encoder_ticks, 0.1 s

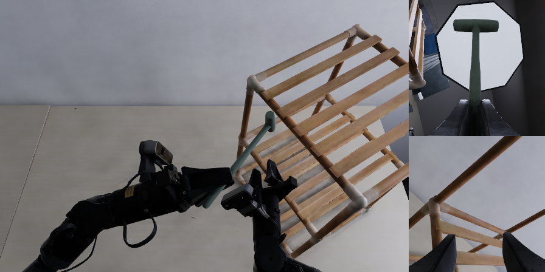R joints 68 71 -59 -80 68 42, 284 -120 392, 98 -1 -19, 14 -62 78, 40. L joints -46 70 -91 -73 29 -21, 158 -23 625, 26 -93 25, -18 20 96, 12. Camera -33 -13 1056, 52 5 -85, 7 -100 -1
2827,2856,1379,1134,2822,2520,40,1524,2848,1012,1219,2374,1808,12

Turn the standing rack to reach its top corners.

2824,2910,1387,1167,2796,2668,40,1524,2848,1012,1219,2374,1808,0
